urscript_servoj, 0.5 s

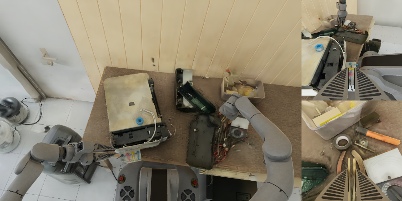R joints 19 -44 -119 -62 159 -19 -51, 656 -404 63, 26 -22 -94, -64 -77 0, 18. L joints 141 69 -59 -119 -42 8 -62, 337 243 229, 25 -74 -62, -96 -28 -4, 14. Camera 40 49 1277, 50 2 -87, 6 -100 1
servoj([0.3246, -0.7700, -2.0770, -1.0798, 2.7708, -0.3336, -0.8880]) # right
rq_move(218) # right
servoj([2.4591, 1.2054, -1.0285, -2.0781, -0.7405, 0.1458, -1.0850]) # left
rq_move(226) # left

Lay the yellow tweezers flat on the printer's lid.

servoj([0.5042, -0.8793, -2.0644, -1.3082, 2.7725, -0.4085, -0.9966]) # right
rq_move(248) # right
rq_move(225) # left
